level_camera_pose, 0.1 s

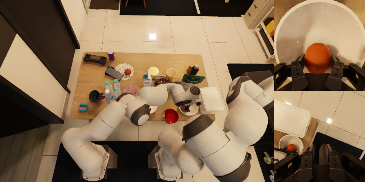R 623 892 340, 1 100 1, 37 0 -93, 26. L 418 1216 478, 9 99 5, 11 4 -99, 51. Camera 1257, 2 89 45, 100 -2 0
R656723335501600501537500407026 L605804369509599505511504401051

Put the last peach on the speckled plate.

R656723335501600501538500407026 L604801369509599505511504401011
